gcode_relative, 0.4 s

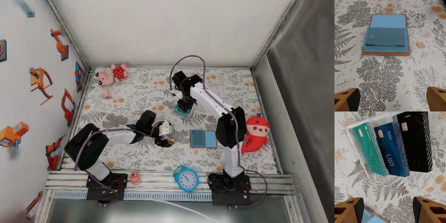R 381 -108 127, 20 -10 -97, 73 -64 22, 51. L 217 -22 74, 1 -86 -51, -100 -2 1, 66. Camera -118 -12 946, 48 2 -87, 2 -100 -1

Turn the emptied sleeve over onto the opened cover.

T1 G91 G1 X-39.2 Y-6.4 Z-12.4 A-1.2 B0.6 C-16.6 S58.6
T2 G91 G1 X0.0 Y0.0 Z0.0 A0.0 B0.0 C0.0 S66.2
